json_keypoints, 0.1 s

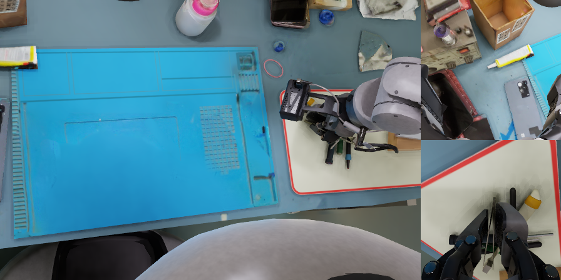R 305 -326 18, 1 3 -100, 93 -38 0, 7. L 356 336 219, 78 -24 -58, -29 -96 -1, 121. Camera 141 191 852, 15 -33 -93, -6 -94 33
{"right": {"points": [303.7, -329.9, 137.5, 292.4, -321.0, 17.6, 317.6, -331.1, 17.6]}, "left": {"points": [262.3, 363.8, 288.9, 334.9, 268.4, 218.5, 376.3, 402.7, 219.4]}}

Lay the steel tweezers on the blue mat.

{"right": {"points": [303.7, -329.8, 137.6, 295.6, -322.2, 17.7, 314.1, -329.7, 17.6]}}
